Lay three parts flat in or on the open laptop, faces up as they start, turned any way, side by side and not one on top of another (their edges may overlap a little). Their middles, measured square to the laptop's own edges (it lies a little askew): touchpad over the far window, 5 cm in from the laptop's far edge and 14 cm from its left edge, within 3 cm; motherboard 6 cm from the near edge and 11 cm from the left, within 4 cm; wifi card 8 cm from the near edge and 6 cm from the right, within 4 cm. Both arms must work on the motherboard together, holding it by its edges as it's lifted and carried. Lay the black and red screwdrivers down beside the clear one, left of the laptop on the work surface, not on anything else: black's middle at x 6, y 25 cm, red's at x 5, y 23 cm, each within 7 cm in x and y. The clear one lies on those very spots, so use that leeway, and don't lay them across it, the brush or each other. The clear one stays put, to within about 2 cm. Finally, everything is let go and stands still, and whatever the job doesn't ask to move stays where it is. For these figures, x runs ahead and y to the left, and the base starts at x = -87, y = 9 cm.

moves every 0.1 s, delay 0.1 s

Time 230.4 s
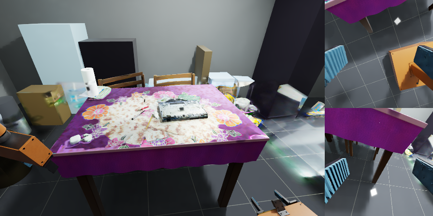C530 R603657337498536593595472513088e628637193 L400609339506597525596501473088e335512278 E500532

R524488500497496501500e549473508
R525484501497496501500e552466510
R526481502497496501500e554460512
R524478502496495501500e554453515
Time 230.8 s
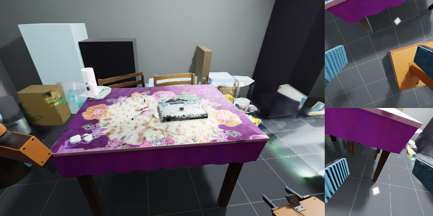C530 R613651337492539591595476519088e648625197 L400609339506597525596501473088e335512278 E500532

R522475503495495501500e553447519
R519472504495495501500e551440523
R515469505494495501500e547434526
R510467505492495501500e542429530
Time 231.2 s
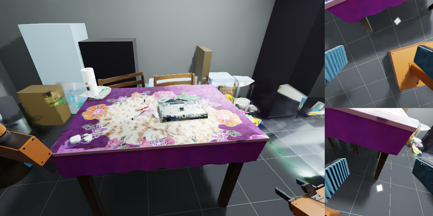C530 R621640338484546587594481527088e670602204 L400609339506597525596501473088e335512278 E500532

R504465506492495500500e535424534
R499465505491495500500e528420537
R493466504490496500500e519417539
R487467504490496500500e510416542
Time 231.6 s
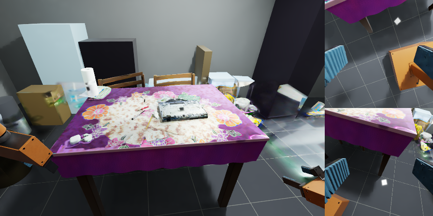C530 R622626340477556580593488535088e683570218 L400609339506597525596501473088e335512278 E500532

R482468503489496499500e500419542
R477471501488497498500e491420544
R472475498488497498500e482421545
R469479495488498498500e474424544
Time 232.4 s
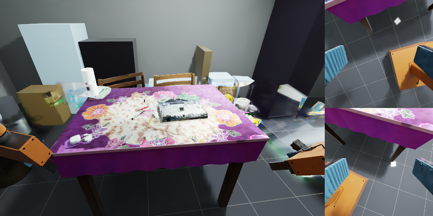C530 R599606337475581553591501541088e668508253 L400609339506597525596501473088e335512278 E500532

R467498484488501495500e449454532
R469501484489501495500e449461529
R472503483490502495500e450467525
R474504482491502495500e452473521
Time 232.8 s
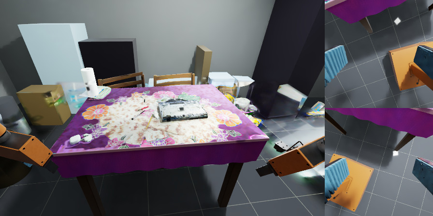C530 R585606330481590539592503539088e648489266 L400609339506597525596501473088e335512278 E500532

R478505483492501495500e455478518
R481505485494501495500e460483515
R485505487495502496500e466487512
R488504489496502497500e473491509
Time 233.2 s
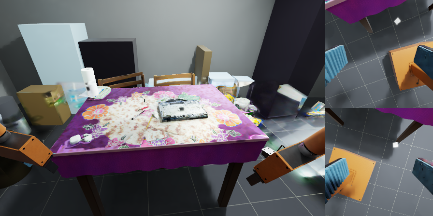C530 R576607323488595529593501536088e631481274 L400609339506597525596501473088e335512278 E500532

R492504492497501497500e480494506
R495502495e488497504
R499501498e496499501
hold
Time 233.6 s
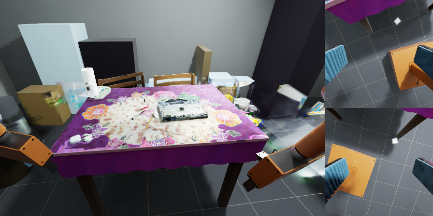C530 R573609320491596526594499535088e624478276 L400609339506597525596501473088e335512278 E500532

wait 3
B505499500
B510498500
B514497500
B517496500
B518495499
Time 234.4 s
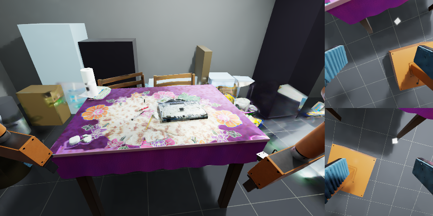C530 R574602323491596525593499537088e626472280 L401602337505597525597501476088e337505275 E500532

B518495499
B518494499
B518494500
B518494500
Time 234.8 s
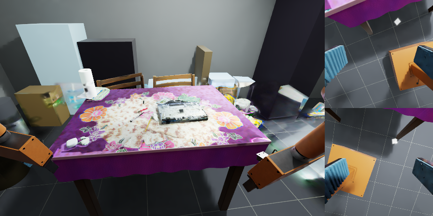C530 R573608325491596525593499536088e624478282 L400608341505597525597501475088e335511279 E500532

B518495499
B518495499
B518495499
B518495500
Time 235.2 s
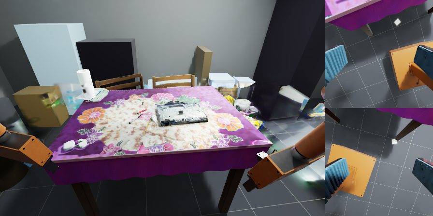C530 R574608322491596526593499535088e625477278 L401608338505597525597501474088e336511277 E500532

B518495500
B518495499
B518494499
B518494499
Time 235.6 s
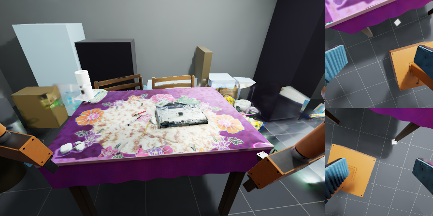C531 R574607324491596525593499537088e626477281 L401607338505597525597501476088e337511275 E500532

B518494500
B518495500
B518495500
B518495499
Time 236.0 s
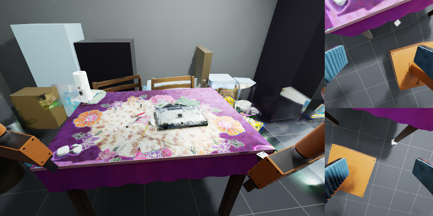C531 R572608323491596525593499537088e624478280 L399608337505597525597501476088e335511275 E500532

B518495499
B518495499
B518495499
B518494499
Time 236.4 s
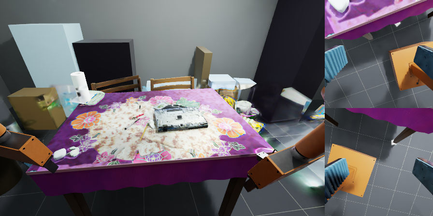C530 R572606322491596525593499537088e624476279 L399606337505597525597501475088e335509275 E500532

B518494499
B518494499
B518495499
B518495499
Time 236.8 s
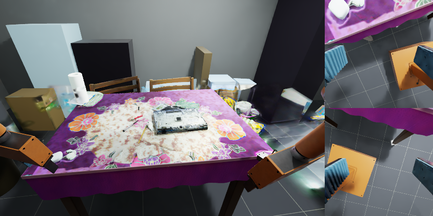C531 R573611322491596525593499536088e625480279 L401611337505597525597501475088e336514275 E500532

B518495499
B518495499
B518495499
B518495499
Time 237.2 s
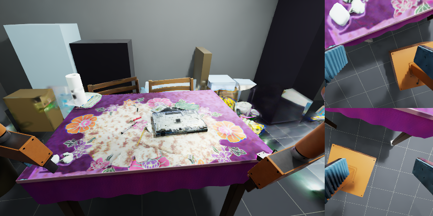C531 R576608326491596525593499537088e629477283 L404608339505597525597501476088e340511277 E500532

B518494499
B518494499
B518494499
B518495499
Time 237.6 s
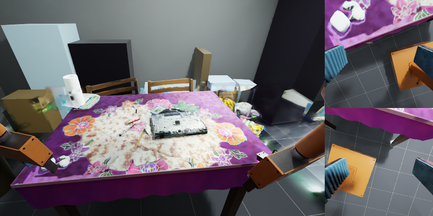C531 R572610322491596525593499536088e623480278 L399610338505597525597501475088e335513276 E500532

B518495499
B518495499
B518495499
B518495499
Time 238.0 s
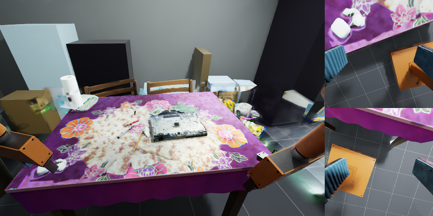C529 R573606324491596525593499536088e625476280 L401606339505597525597501475088e336509278 E500532

B518495499
B518495499
B518494499
B518494499
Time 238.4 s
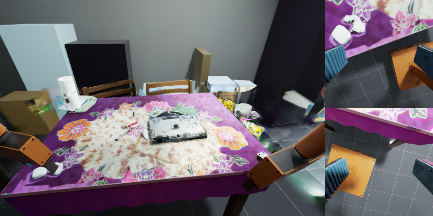C531 R576608323491596525593499537088e628478280 L404608338505597525597501475088e339511275 E500532

B518494499
B518495499
B518495499
B518495499
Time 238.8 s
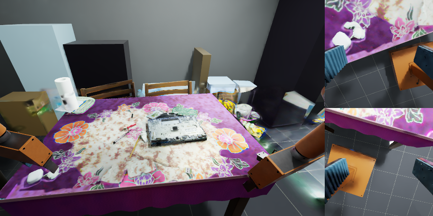C530 R574605323491596525593499536088e626475280 L402605338505597525597501475088e337509275 E500532

B518495499
B518495499
B518495499
B518494499
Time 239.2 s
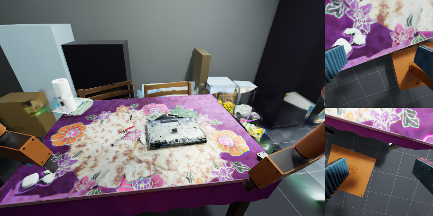C531 R572608321491596526594499535088e623477277 L400607339506597525596501474088e334511278 E500532

B518494499
B518494499
B518495499
B518495499
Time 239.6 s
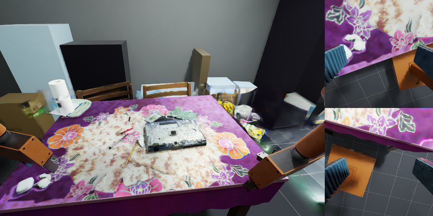C531 R572608325491596525593499537088e624478282 L400608339505597525597501475088e335511277 E500532

B518495499
B518495499
B518495499
B518495499
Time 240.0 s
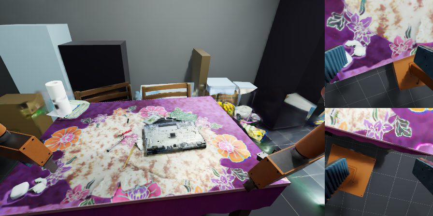C530 R572605325491596525593499537088e625475282 L400605339505597525597501476088e336508276 E500532

B518495499
B518494499
B518494499
B518494499
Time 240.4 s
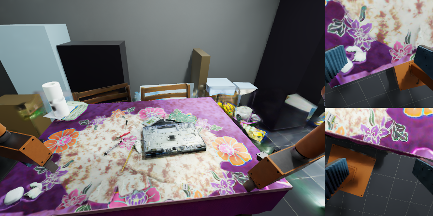C530 R572610327491596526593499535088e624480283 L400610343505597525597501474088e335513282 E500532

B518495499
B518495499
B518495499
B518495499
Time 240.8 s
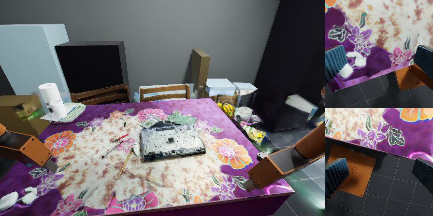C530 R572605324491596526594499535088e623474280 L400605340505597525597501474088e334508279 E500532

B518495500
B518495500
B518494499
B518494499
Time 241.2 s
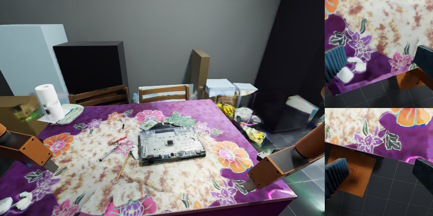C530 R575608322491596525593499536088e626478279 L402608339505597525597501474088e337511277 E500532

B518494499
B518495499
B518495499
B518495499
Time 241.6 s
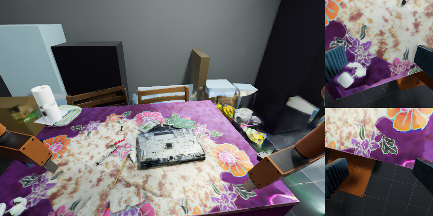C530 R573608323491596525593499537088e625477280 L400607337505597525597501476088e336511275 E500532

B518495499
B518495499
B518495499
B518495499
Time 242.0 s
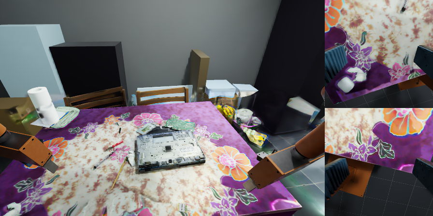C531 R574609322491596525593499537088e626479279 L401609336505597525597501476088e337513273 E500532

B518494499
B518494499
B518494499
B518495499
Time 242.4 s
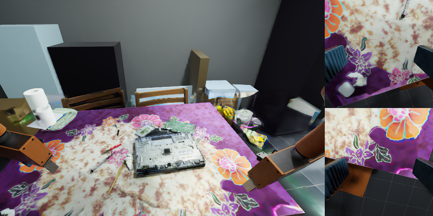C530 R567611321491596526594499535088e619481277 L395611339506597525596501474088e330514278 E500532

B518495499
B518495499
B518495499
B518495499
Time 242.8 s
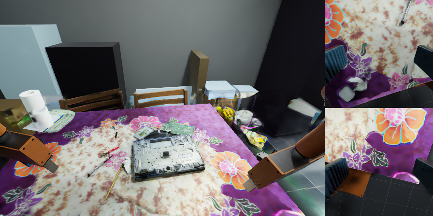C530 R571606326491596525593499536088e623476282 L399606341505597525597501475088e334509279 E500532

B518495499
B518494499
B518494499
B518494499
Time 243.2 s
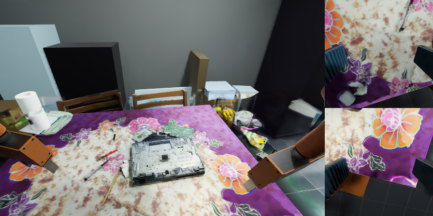C531 R573606325490596525592499538088e625475282 L400605337505597525597501477088e337509273 E500532

B518495499
B518495499
B518495499
B518495499
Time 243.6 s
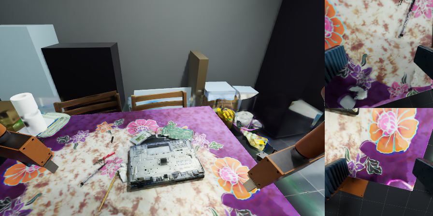C531 R573608320491596525593499536088e624478277 L400608335505597525597501475088e335511273 E500532

B518495499
B518495499
B518495499
B518494499
